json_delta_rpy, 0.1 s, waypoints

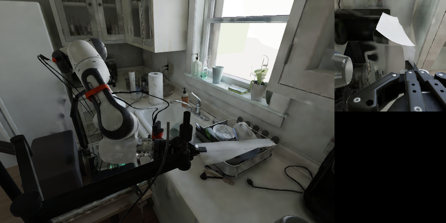R 200 -539 315, 87 -50 1, -1 1 100, 2. Camera -110 -852 699, 42 77 -48, 88 -48 0

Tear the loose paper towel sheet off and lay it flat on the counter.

{"arm": {"position": {"x": -0.1, "y": 4.1, "z": -11.0}, "rotation": {"roll": 1.1, "pitch": 0.8, "yaw": 0.1}, "grip": 0.00}}
